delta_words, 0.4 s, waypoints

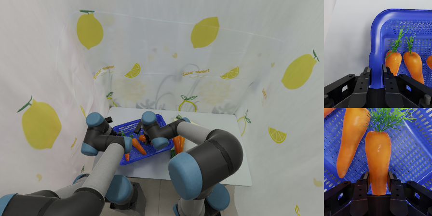R -56 1035 455, -1 100 0, 39 0 92, 30. L -271 989 429, 13 99 4, 93 -14 34, 17. Camera 1089, 2 82 57, 100 -2 0

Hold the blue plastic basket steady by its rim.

R right 1 down 20 away 1 tipaway 0 close 30 L right 0 tipaway 0 close 17
